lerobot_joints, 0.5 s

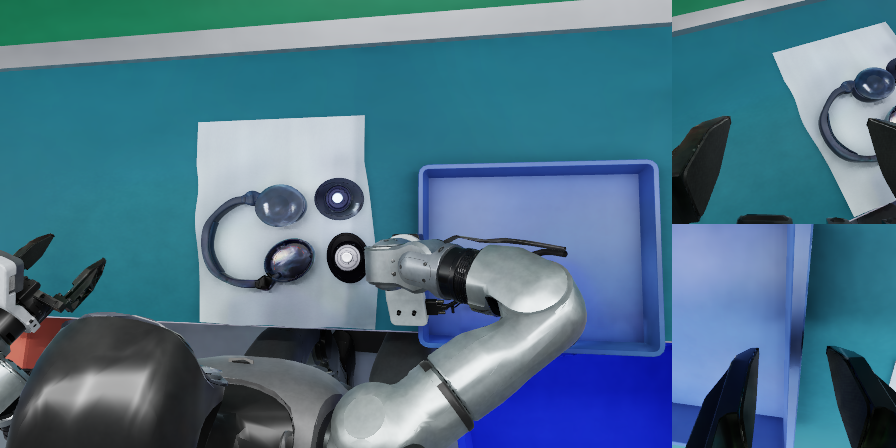R joints -73 -61 97 -25 -47 -9 65, 180 -152 47, 10 -16 -98, -3 99 -16, 37. L joints 16 39 75 -50 -14 77 -84, 154 286 227, 75 -29 -60, -33 -94 3, 82. Camera 155 -192 850, 8 20 -98, 5 -98 -20
{"right_j1.pos": -72.5, "right_j2.pos": -60.7, "right_j3.pos": 96.8, "right_j4.pos": -25.1, "right_j5.pos": -46.5, "right_j6.pos": -9.2, "right_j7.pos": 65.3, "right_grip.pos": 45, "left_j1.pos": 16.0, "left_j2.pos": 39.2, "left_j3.pos": 74.9, "left_j4.pos": -50.0, "left_j5.pos": -14.1, "left_j6.pos": 76.8, "left_j7.pos": -83.7, "left_grip.pos": 100}

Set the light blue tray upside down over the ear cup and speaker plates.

{"right_j1.pos": -70.2, "right_j2.pos": -58.1, "right_j3.pos": 98.3, "right_j4.pos": -19.8, "right_j5.pos": -49.0, "right_j6.pos": -9.1, "right_j7.pos": 62.3, "right_grip.pos": 44, "left_j1.pos": 16.0, "left_j2.pos": 39.2, "left_j3.pos": 74.9, "left_j4.pos": -50.0, "left_j5.pos": -14.1, "left_j6.pos": 76.8, "left_j7.pos": -83.7, "left_grip.pos": 100}
